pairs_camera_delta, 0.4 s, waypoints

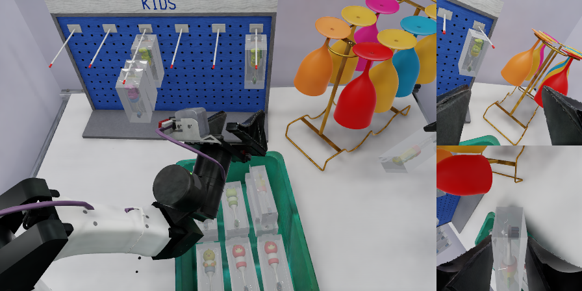R 381 -16 600, -5 -6 100, 48 87 7, 30. L 37 -55 636, 25 -92 29, 79 2 -61, 82. Camera 751, -4 -65 -76

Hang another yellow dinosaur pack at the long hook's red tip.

R: position x=-1 y=-7 z=+0 rotation rx=-2.5 ry=-2.6 rz=+11.5 grip=-14 | L: position x=+52 y=+9 z=-16 rotation rx=-0.9 ry=+5.3 rz=-1.3 grip=-1
